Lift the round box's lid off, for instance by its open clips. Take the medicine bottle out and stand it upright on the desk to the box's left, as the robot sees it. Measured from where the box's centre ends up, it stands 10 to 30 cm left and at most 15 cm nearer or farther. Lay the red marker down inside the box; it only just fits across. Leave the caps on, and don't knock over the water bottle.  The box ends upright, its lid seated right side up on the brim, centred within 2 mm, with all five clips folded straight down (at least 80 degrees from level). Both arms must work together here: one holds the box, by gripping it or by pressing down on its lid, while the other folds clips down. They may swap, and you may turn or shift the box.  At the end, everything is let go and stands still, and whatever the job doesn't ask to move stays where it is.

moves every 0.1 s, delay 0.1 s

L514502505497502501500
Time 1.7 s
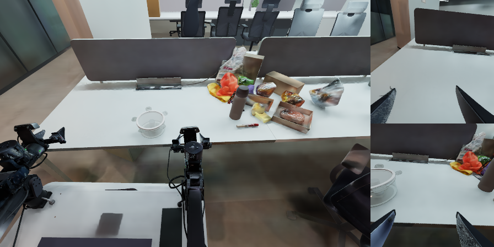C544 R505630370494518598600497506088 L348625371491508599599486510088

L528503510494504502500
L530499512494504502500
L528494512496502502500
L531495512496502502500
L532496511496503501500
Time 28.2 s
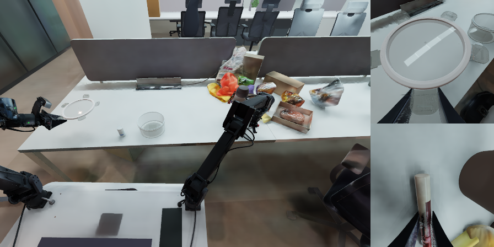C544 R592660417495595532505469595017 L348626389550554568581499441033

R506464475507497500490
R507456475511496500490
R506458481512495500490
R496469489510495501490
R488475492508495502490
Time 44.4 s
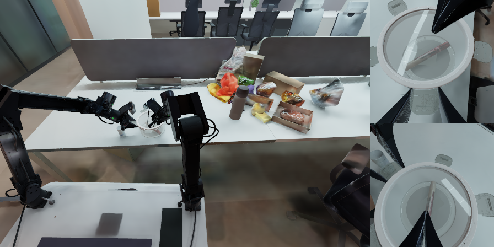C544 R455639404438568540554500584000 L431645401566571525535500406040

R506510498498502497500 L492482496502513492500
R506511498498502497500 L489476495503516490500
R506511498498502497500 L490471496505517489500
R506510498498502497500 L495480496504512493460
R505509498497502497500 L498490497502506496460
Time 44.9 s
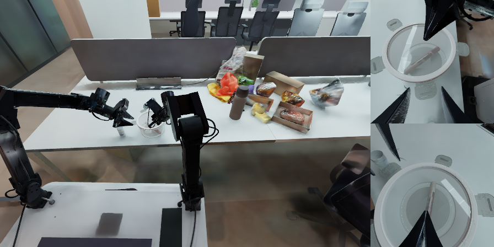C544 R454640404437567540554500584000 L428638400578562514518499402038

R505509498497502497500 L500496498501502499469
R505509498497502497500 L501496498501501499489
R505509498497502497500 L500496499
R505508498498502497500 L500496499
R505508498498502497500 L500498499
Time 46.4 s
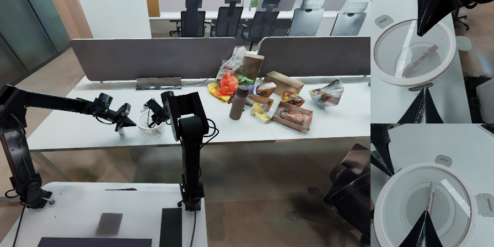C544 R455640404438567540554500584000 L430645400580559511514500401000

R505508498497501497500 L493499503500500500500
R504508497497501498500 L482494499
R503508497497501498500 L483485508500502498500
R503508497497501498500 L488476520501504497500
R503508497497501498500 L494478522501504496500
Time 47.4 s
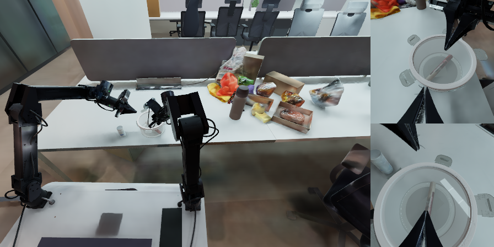C544 R455640405438567541554499584000 L430635417585552506506502400000

R503508497497501498500 L516500528499504497500
R503508496497501498500 L511508517498504497500
R503508497497501498500 L506516507498504497500
R503508497497501498500 L502522501498502498500
R504508496497501498500 L501523500
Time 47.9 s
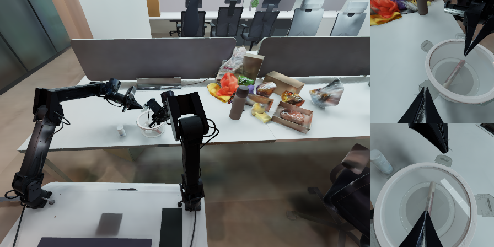C544 R455640405438567541554499584000 L435638427587548501501501400000

R503508496497501498500 L502519499
R503508497497501498500 L504517496
R503508497497501498500 L506513493
R503508497497501498500 L508508492
R503508496497501498500 L507501494
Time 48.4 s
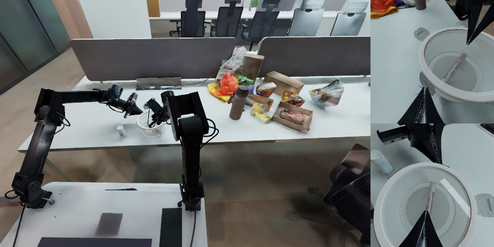C544 R455640405438567541554499584000 L436647425588548500500500400000

R503508497497501498500 L505497498
R503508497497501498500 L498491505
R503508497497501498500 L491486513
R504490494498502499500 L493479509
R505473491498504499500 L494480501
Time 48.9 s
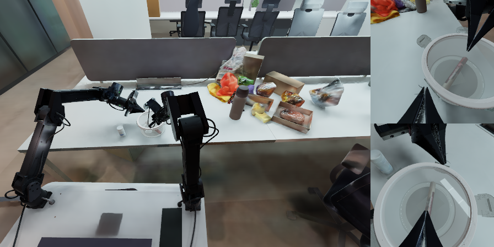C544 R455640405439568541555499584000 L437642427588547502501502400000

R501471486499504501500 L502484490498499503500
R492469486504501506500 L508484483499498504500
R486478480507499509500 L513490475499496506500
R484486476507498510500 L514497474499495507500
R483487479508498510500 L512500479500494507500
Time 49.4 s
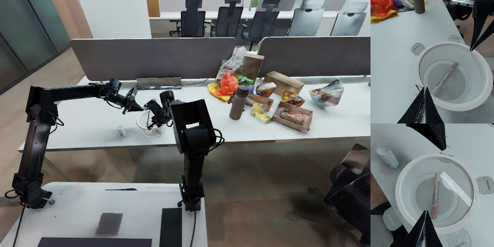C544 R458637395444571542560501580000 L439636420585552502502499400000

R485483491508498509500 L506499490501495504500
R486482494507498508500 L504499493501496503500
R487483494507498508500 L503500493500496504500
R487484492506497508500 L504500492500496504500
R487484494506497508500 L506499492501497503500
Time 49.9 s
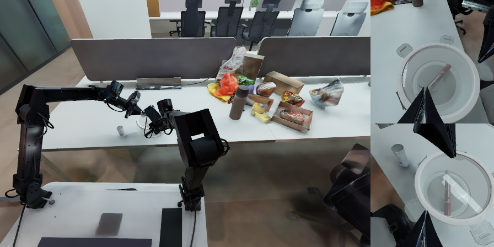C544 R456638387441568544560501580000 L442636412582557505507499400000

R488483496506498507500 L504499495501497502500
R488483497506498507500 L502499497501497502500
R488483497506498507500 L502499497501497502500
R488483497506497507500 L502499497500497502500
R488483497506497507500 L503499496500497502500
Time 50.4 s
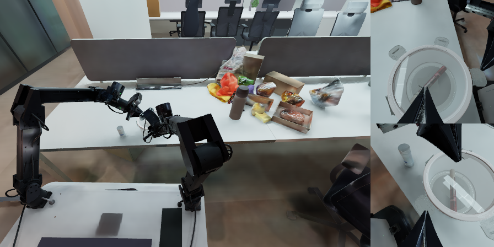C544 R455638383440566545560501580000 L444636409580560507509500400000

R489483500506497507500 L501499499501497502500
R490483503505497506500
R490482504505498506500 L499499503
R490482504505498506500 L499500503
R490482504505497506500 L499500503
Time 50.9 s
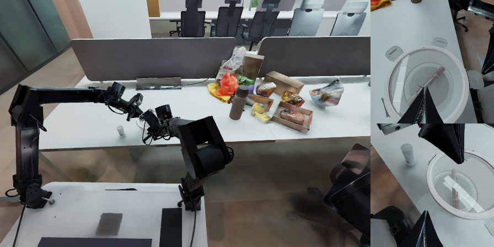C544 R455638382439565546560500580000 L445636407579561508510500401000

R490482504505497506500 L499499502
R491486502504497505500
R494490501502498504500
R497495500
R499497500
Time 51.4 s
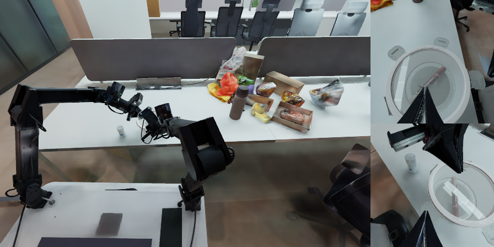C544 R452635382435560547559500581000 L445636408579561509511501401000

R500499501
hold
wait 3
L503507501
L505513502
L504515502
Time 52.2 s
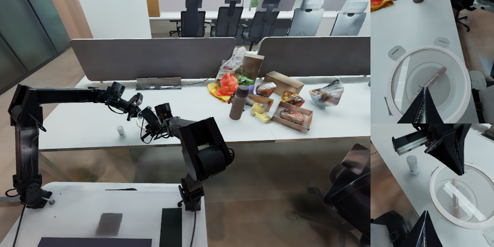C544 R452634382434560546558501581000 L445636408579561510511501401000

L502515501
R502507502 L497516501
R503515504 L493518501
R503522502 L495515500
R501524500 L496510500
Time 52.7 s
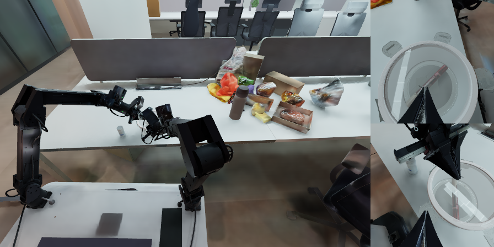C544 R452637383434559546559501581000 L445641408580560509511501401000

R500519503 L496510500
R500516506 L496510500
R500511509 L496510500498500503500
R501508510 L496510500498500503500
R501503508 L497509500498499502500
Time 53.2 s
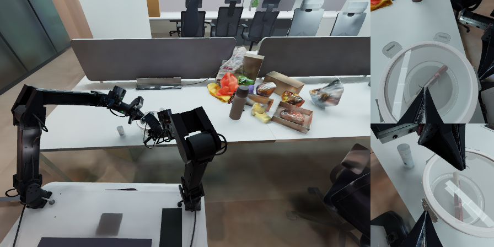C544 R452645386434560546558502581000 L445641408580559509510502401000

R500500506 L497509500498499502500
R502495494502498499500 L497508500498499502500
R504491484502497498500 L497508498498499502500
R515484487501495498500 L498507498498499503500
R525482494499493498500 L498507499499499503500
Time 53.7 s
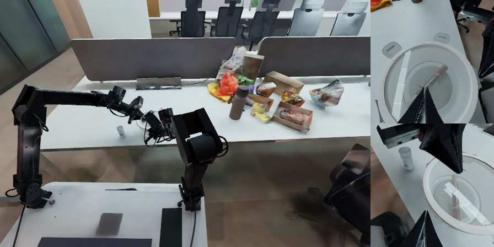C544 R453642385433558546556500583000 L445641409581558509510501400000

R525483499499492498500 L498507498499499503500
R520490504499492499500 L498506499
R519497508499492499500 L497506499
R520500512499492499500 L497506499
R520500514499492499500 L497506499
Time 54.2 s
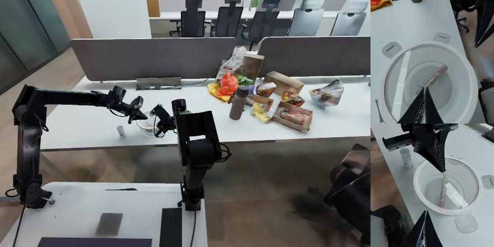C544 R464635389430559540549500587000 L445641409581559509510501400000

R520500517499491499500 L498506499
R522500521499491499500 L498506499
R522500521499491500500 L497506499
R513508511499490500500 L497506499
R504515501499490500500 L498506499
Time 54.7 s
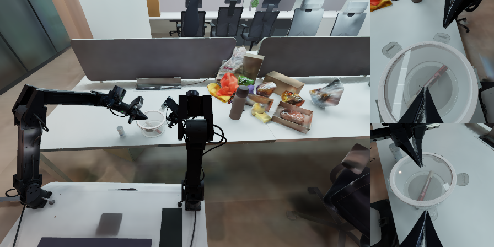C544 R475634402427559533540499592000 L445641409581559509510501400000

R498521496499493500500 L498506499
R497521496499497501500 L498506499
R495518497 L498506499
R492516498 L497506499
R488511499 L497506499
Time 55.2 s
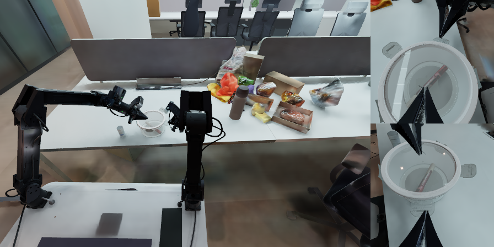C544 R476642403425560529535498594000 L445641409581559509510501400000

R487508500 L497507499
R491505499 L498506499
R494505498 L498506499
R507501495498498500500 L498506499
R517496493498496501500 L497506499
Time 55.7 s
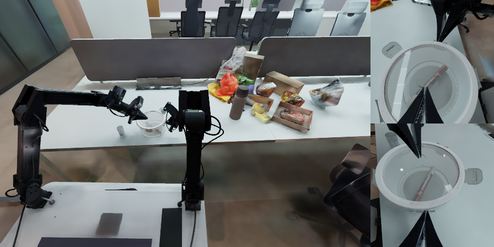C544 R472644404424559529534498594000 L445641409581559509510501400000

R515486502499493503500 L497506499
R508478514500491504500 L498506499
R501479515500491504500 L498506499
R492487517498491504500 L498506499
R485494522498492504500 L497506499
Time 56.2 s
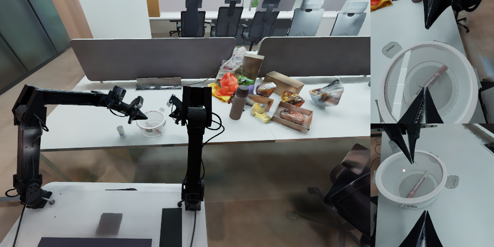C544 R477636411420556523526497597000 L445641409581559509510501400000

R483496526498492505500 L497506499
R478496524498491505500 L498506499
R477496524498491505500 L498506499
R477497522498492505500 L498506499
R484505511498492505500 L497506499
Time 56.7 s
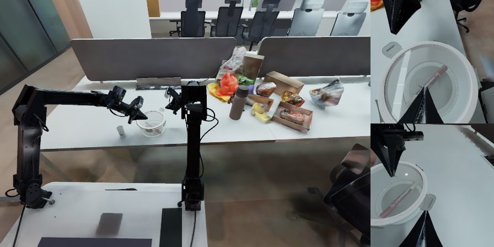C544 R469634427415552514515497599000 L445641409581559509510501400000

R491513502497492505500 L497506499
R495519496497495503500 L498506499
R497520494498497502500 L498506499
R496517492 L498506499
R493516489497498501500 L497506499
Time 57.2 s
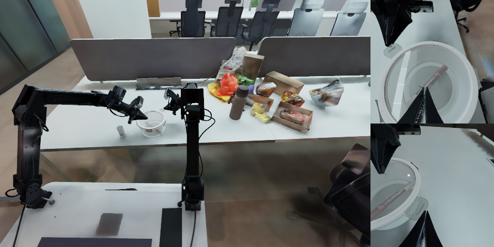C544 R467641431413549509508497600000 L445641409581559509510501400000

R490512484496499502500 L497506499
R489506484 L498506499
R492499489 L498506499
R494493493 L497506499
R502489502 L497506499
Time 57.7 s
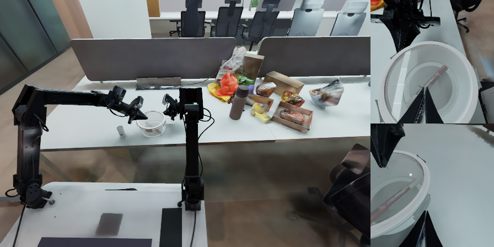C544 R464646426413548507507499600000 L445641409581559509510501400000

R508485510 L498506499
R506489507 L498506499
R503484497497499501500 L497485499
R499472492497499501500 L497464498
R498475493 L498468498
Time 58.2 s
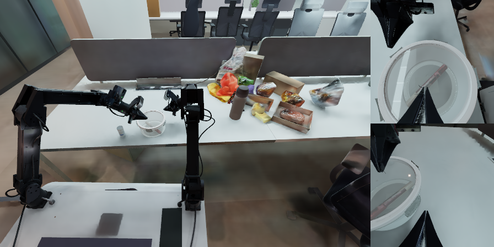C544 R467640430413548508508498600000 L444641408578562509511499401000

R497485494 L505470499502502495500
R498495494 L508474501504503493500
R498497495 L509475502504503492500
R498497495 L509475502505503492500
R498497495 L509475503505503492500
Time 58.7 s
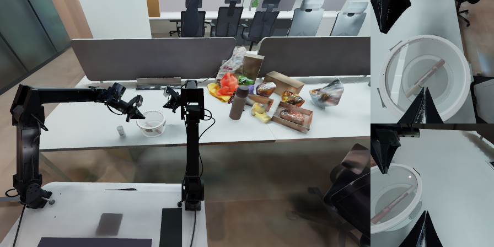C544 R467636430413548507508499600000 L442639407574566508513497401000

R498497496 L508478502504503493500
R498497497 L506486501502502495500
R499498498 L503494500
L501498500
hold
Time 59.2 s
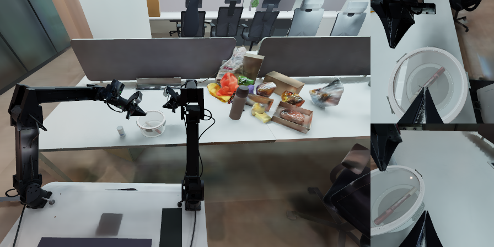C544 R466635429412548506507500600000 L444634408579561508511500401000

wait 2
R507488492500502498540 L487488498500499500540
R513476484499505496540 L475477495500498500540
R518467481500506494540 L467471493500497500540
R521469482499507493540 L467474491499498501540
R522475481497508492540 L468478490498498502540
